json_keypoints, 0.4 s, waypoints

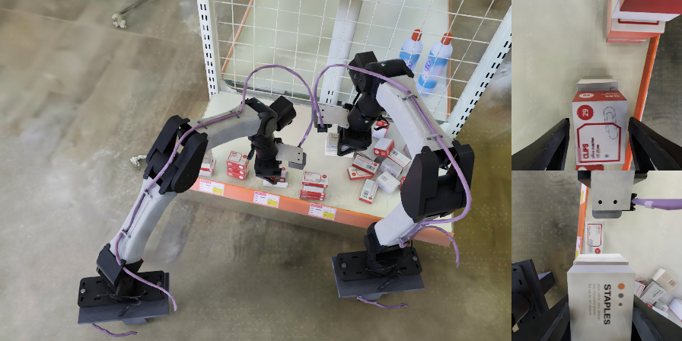R 236 -239 215, 5 25 -97, 97 -23 -1, 36. L 286 -89 46, -7 -22 -97, -98 21 2, 52. Camera -377 32 1050, 56 -6 -83, -10 -99 0
{"right": {"points": [229.2, -268.9, 331.5, 208.1, -232.6, 215.6, 262.9, -245.3, 215.3]}, "left": {"points": [294.2, -61.9, 162.5, 250.2, -80.9, 46.7, 320.9, -96.2, 44.9]}}

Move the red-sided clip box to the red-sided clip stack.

{"right": {"points": [230.2, -267.5, 332.5, 225.8, -236.6, 216.2, 245.3, -241.1, 216.0]}, "left": {"points": [295.8, -62.5, 178.6, 277.8, -87.5, 62.2, 297.4, -91.7, 61.8]}}
